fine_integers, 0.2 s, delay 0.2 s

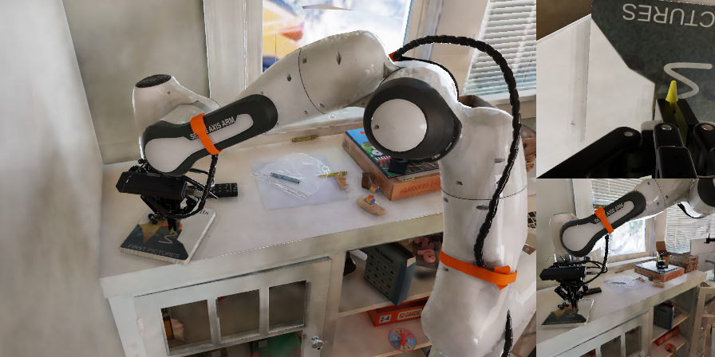R 579 264 50, -1 2 -100, 75 66 1, 7. Camera -165 555 714, 66 -49 -57, -60 -80 0
57948,26434,5041,-12851,-28479,-249,695

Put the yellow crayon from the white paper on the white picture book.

58834,27566,3189,-13238,-28539,-33,32
